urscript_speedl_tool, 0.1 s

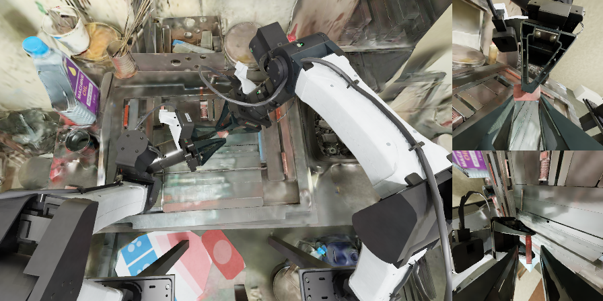R 5 472 182, -64 73 -23, 75 67 4, 35. L -15 492 168, 92 8 39, 39 -40 -83, 37. Camera 605, 1 97 26, 100 -1 0

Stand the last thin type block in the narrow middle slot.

speedl(in_tool([0.000, 0.000, 0.000, 0.00, 0.00, 0.00]), a=5) # right
rq_move(177) # right
speedl(in_tool([0.000, 0.000, 0.000, 0.00, 0.00, 0.00]), a=5) # left
rq_move(255) # left
